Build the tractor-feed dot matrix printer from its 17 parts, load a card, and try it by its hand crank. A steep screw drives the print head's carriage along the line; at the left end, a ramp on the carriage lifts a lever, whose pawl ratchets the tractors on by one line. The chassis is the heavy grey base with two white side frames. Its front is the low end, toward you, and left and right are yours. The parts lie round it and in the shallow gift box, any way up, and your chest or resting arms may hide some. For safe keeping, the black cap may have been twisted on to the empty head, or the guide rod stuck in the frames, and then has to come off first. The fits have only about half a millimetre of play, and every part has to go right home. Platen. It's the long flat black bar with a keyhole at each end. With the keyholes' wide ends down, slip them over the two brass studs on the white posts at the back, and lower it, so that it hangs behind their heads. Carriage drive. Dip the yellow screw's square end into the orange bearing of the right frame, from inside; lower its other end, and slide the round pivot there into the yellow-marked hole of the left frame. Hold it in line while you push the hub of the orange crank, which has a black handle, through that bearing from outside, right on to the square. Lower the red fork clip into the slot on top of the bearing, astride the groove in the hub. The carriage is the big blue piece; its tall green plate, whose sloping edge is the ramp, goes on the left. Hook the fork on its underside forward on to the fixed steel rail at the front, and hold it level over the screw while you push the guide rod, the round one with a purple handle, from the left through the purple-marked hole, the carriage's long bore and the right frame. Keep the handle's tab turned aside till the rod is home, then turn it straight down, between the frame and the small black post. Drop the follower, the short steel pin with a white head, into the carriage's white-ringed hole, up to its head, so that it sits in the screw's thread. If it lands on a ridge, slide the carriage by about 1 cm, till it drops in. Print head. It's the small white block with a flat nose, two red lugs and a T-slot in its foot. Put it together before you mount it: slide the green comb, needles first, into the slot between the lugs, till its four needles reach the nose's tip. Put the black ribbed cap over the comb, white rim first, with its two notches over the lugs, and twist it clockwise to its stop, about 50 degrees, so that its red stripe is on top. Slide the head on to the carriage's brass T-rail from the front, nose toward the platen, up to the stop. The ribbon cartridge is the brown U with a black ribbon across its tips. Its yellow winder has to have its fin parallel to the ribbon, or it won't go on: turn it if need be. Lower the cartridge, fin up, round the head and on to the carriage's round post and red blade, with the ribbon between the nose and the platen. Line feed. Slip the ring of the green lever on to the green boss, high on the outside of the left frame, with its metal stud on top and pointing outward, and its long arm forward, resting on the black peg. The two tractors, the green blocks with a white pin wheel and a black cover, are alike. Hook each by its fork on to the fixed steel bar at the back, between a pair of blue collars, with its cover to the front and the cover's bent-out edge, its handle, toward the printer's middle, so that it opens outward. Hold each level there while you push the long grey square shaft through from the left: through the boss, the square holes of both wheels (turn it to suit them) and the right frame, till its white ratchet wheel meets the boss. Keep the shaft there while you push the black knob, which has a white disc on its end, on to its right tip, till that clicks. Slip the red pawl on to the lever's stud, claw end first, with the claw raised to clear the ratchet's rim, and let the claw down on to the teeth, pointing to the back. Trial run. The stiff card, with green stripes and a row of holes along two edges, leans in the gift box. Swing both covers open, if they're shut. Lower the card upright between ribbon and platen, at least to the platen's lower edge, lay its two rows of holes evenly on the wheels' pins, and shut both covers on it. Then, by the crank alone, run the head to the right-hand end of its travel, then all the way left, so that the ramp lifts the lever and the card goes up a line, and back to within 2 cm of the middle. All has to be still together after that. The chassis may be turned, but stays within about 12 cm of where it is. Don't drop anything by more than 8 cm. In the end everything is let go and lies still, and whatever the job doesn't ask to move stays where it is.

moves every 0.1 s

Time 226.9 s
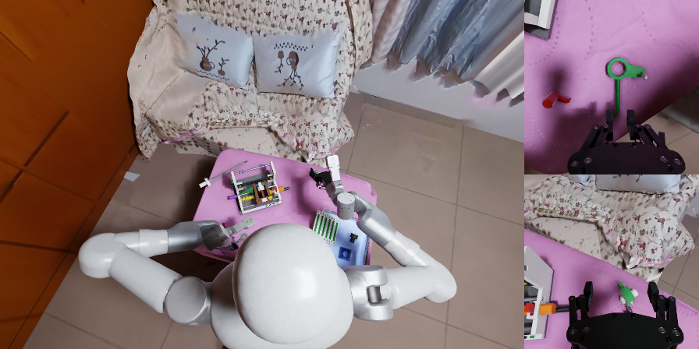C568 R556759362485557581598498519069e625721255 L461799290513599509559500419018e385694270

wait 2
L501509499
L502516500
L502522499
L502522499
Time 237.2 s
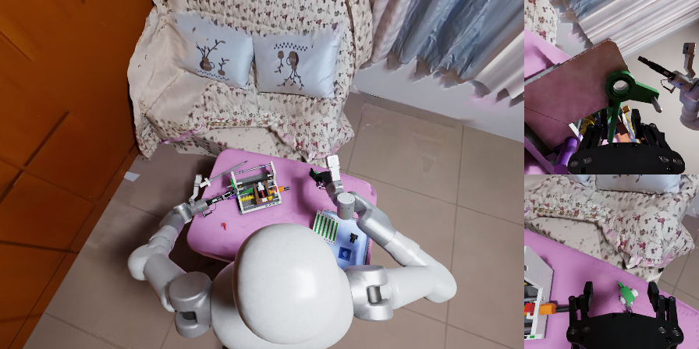C568 R556759362485557581598498519069e625721255 L462786347592493540512411456029e401731268

L498500500
hold
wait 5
R502510503500496500462 L494499498
R503521506501492500462 L488498496
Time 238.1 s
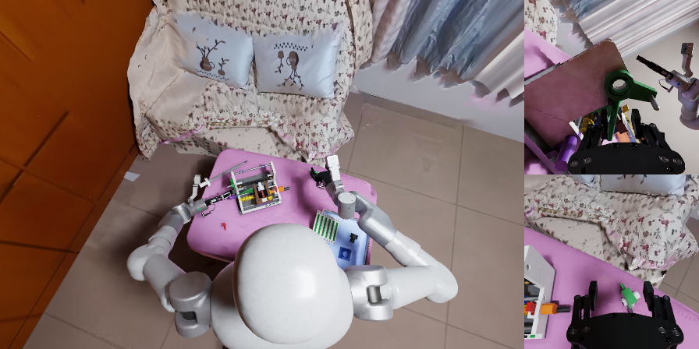C568 R555759363482556581597499522058e625720254 L461785346592493540512411456029e401731268

R509532508501489500474 L484493495500500502500
R510537507500487500493 L483489494501499503500
R511530506500490499500 L485489496
R511529505501489500500 L493493498502498506540
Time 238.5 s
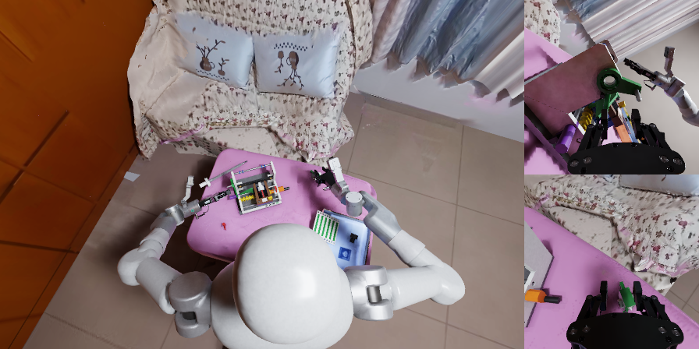C568 R558773366466554577591499541032e627717254 L455783344591496541517412455035e395726264

R511531505502486501500 L501496499503497511540
R513528503500491500500 L501494498503498508528e486490484
R513526502500490501500 L503496499503497509509e487490483
R512529501502485502500 L505501499503494514500
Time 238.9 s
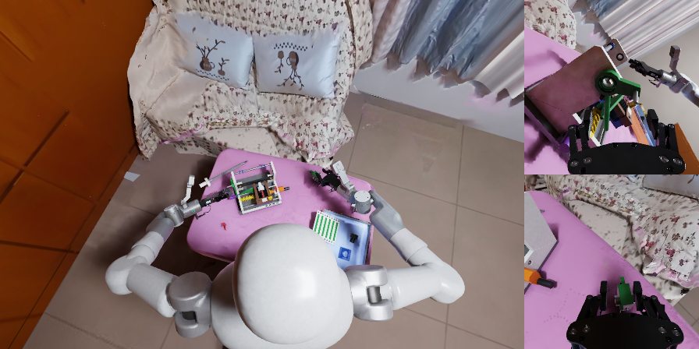C568 R562784367451552570582499557032e626718254 L456782344588509546533418453068e389721258

R513523502501491500500 L504498498503497510500
R509516501500494500500 L502494499503497509500
R506514500501491501500 L502495502503494514500
R506512500501495500500 L500489502504492516500
